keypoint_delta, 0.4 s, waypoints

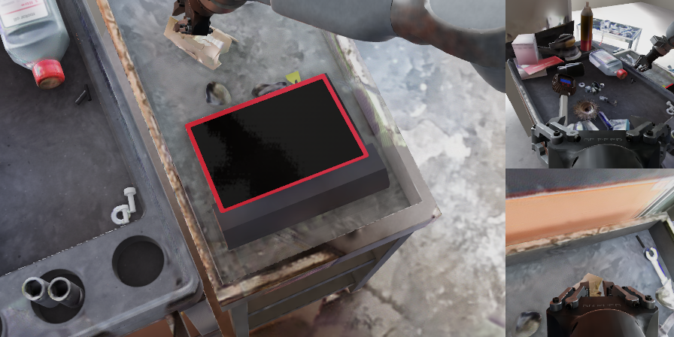R -123 981 579, -42 88 24, -4 -28 96, 22. L -462 691 130, 19 59 78, 98 -5 -20, 102. Camera 865, 0 95 32, 100 0 0

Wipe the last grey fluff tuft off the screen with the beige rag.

R497509505499497511500503490
